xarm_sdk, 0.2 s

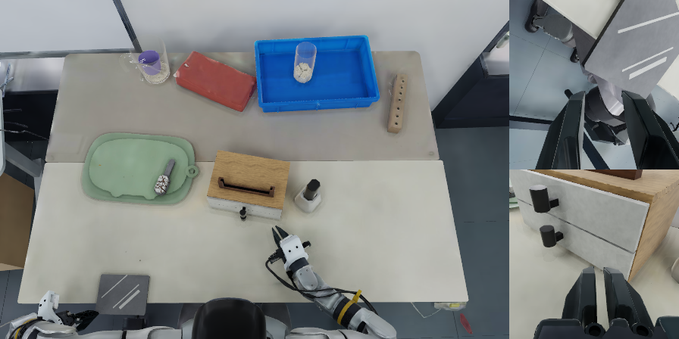R 275 -89 52, 84 48 -26, 50 -87 1, 6. L 57 371 38, 27 -47 -84, 52 -66 54, 26. Camera 56 -44 1085, 35 1 -94, 1 -100 -1
right.set_servo_cartesian([275.3, -89.4, 51.5, 178.8, -74.9, 31.2])
right.set_gripper_position(58)
left.set_servo_cartesian([56.7, 370.8, 37.8, 147.4, 3.9, 36.0])
left.set_gripper_position(268)

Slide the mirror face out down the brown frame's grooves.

right.set_servo_cartesian([275.1, -89.5, 51.4, 179.1, -75.0, 30.9])
right.set_gripper_position(53)
left.set_servo_cartesian([48.3, 368.1, 35.7, 143.5, 0.4, 42.1])
left.set_gripper_position(263)
